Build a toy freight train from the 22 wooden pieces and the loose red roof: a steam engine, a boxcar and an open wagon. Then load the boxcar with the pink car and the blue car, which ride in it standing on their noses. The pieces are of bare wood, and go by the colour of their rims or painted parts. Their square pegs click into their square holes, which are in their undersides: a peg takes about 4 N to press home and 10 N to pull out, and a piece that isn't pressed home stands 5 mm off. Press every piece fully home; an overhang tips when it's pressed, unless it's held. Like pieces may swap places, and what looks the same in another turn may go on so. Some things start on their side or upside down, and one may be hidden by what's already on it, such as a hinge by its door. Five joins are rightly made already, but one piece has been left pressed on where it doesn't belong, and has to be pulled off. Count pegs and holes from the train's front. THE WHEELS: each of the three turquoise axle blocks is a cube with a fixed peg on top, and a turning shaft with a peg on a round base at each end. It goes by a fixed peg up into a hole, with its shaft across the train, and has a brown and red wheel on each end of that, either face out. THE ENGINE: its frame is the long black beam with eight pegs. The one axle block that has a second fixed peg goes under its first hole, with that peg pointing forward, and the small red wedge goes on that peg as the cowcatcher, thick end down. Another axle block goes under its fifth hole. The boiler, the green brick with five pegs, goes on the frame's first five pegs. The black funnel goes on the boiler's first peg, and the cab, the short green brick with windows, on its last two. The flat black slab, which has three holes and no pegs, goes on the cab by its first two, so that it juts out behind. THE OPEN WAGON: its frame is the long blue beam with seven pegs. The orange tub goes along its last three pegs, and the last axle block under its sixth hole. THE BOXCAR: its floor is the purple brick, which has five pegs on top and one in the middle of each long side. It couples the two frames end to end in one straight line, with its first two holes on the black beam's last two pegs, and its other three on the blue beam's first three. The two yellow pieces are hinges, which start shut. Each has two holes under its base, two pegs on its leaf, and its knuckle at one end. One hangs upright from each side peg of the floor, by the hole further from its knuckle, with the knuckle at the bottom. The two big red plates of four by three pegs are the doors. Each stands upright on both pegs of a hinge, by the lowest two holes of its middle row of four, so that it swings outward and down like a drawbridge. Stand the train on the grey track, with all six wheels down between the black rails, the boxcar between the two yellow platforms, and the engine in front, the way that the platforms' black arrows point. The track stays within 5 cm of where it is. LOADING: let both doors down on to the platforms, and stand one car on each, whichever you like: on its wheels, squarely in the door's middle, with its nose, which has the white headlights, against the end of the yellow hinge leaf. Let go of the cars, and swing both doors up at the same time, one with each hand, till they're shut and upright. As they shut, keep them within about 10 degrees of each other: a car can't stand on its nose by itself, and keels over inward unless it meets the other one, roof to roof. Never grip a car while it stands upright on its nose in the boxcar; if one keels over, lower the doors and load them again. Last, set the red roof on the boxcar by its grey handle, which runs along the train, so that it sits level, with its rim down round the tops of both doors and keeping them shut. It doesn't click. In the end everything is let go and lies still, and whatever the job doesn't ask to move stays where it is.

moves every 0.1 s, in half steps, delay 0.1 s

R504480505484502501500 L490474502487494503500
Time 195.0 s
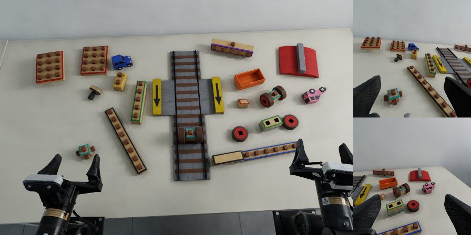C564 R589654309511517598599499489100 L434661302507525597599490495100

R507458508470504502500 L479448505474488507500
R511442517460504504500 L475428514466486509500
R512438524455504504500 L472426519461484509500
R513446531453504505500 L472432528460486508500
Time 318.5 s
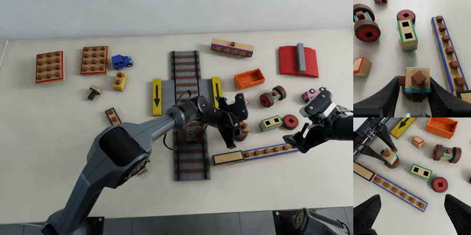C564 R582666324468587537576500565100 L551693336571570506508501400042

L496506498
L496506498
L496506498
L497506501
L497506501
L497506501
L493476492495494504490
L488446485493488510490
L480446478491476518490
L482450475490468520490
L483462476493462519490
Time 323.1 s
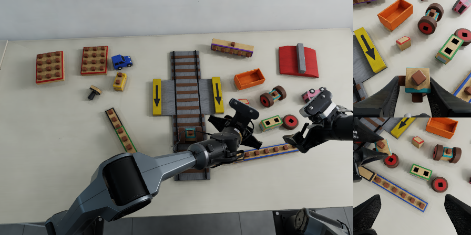C564 R582666324468587537576500565100 L547685336536572559584502445042

L511486497
L510488498
L507488499
L507488499
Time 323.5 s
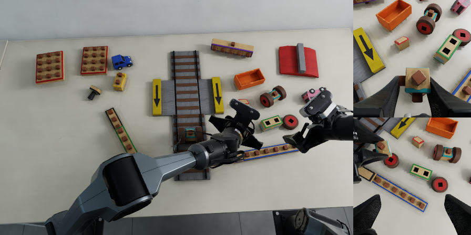C564 R582666324468587537576500565100 L548685336537572558583502445042

L507488499
L507488499
L507488499
L507488499
L507488499
L505490498
L504492500
L502492501
L502492501
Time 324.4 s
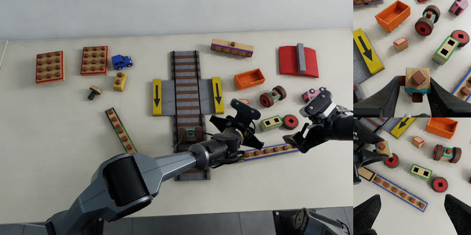C564 R582666324468587537576500565100 L549685335538572558583501445042

L500494500
L500494500
L500494500
L500496500
L500496500
L500494500
L500494500
L500496500
L500496500
L501504507501490498490
L501512512503480495490
L500518513503476495490
L492522512503480499490
L490522506501488503490
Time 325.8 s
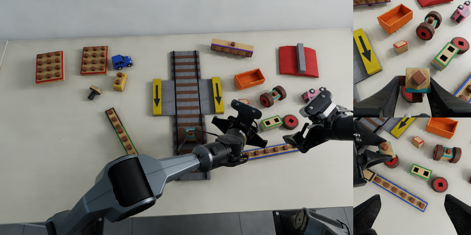C564 R582666324468587537576500565100 L551686336537569562588497452042

L489520503500494504490
L491520500
L492522498
L490524497
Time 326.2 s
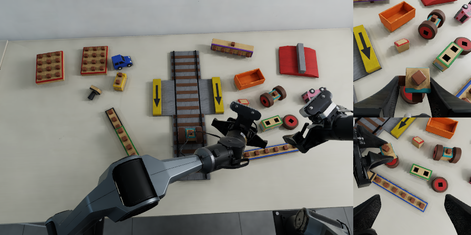C564 R582666324468587537576500565100 L551687336536569563588497453042

L489522499
L487518500
L487514500
L487514500
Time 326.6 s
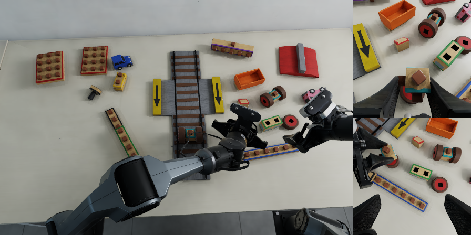C564 R582666324468587537576500565100 L551688336535569563589497454042

L488514501
L488512501
L488512501
L488512501
L488512501
L488512501
L488512501
L490512502
L493508501
L493506501
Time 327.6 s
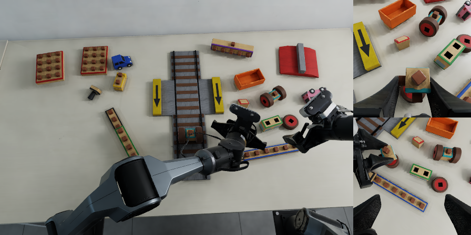C564 R582666324468587537576500565100 L550689336535569563589498454042

L493506501
L495504502
L495504502
L495504502
L495504502
L495504502
L495504502
L495504502
L495504502
L495502502
L496502500
L496502500
L494508499
L494514499
L495512497
L497510496
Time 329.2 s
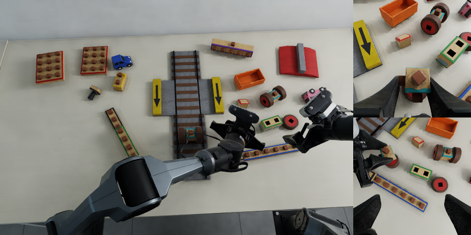C564 R582666324468587537576500565100 L549691336533570564589499454042

L500508496
L502506496
L502506496
L500504496
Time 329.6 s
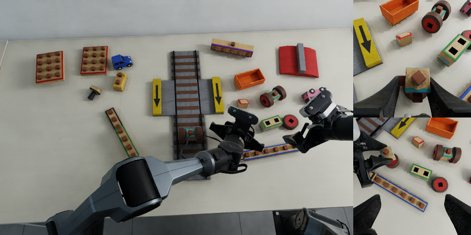C564 R582666324468587537576500565100 L549692336533570564589499454042

L499504497
hold
hold
hold
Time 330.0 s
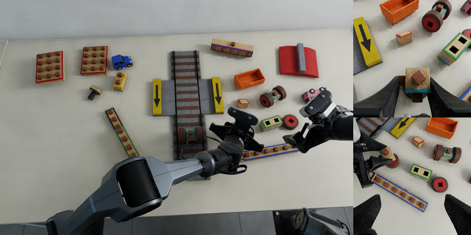C564 R582666324468587537576500565100 L549692335533570564589499454042

L504500497
L505498498
L505498498
L505496498
L504496500
L504496502
L504496502
L504496502
L504496502
L504496502
L501496503
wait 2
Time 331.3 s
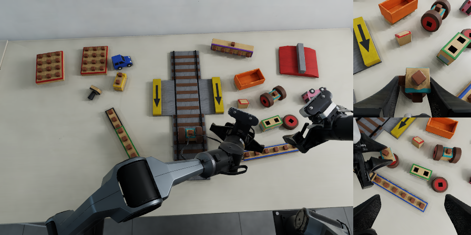C564 R582666324468587537576500565100 L549692335533570564589499454042

hold
L499500502
L499502502
hold
L499504502
L497506501
L498508499
L498510499
L499512497
L497512496
L497510496
L499508497
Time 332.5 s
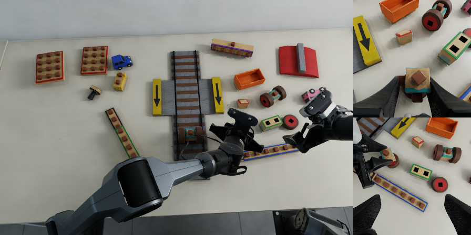C564 R582666324468587537576500565100 L549693335533570564589499455042

L499506497
L499506497
L499506497
L499506497
L499506497
L499506497
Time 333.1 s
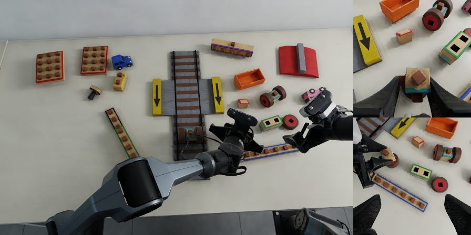C564 R582666324468587537576500565100 L549693335533570564589499455042

L501504498
hold
L496516500498500504490
L491530500495500504490
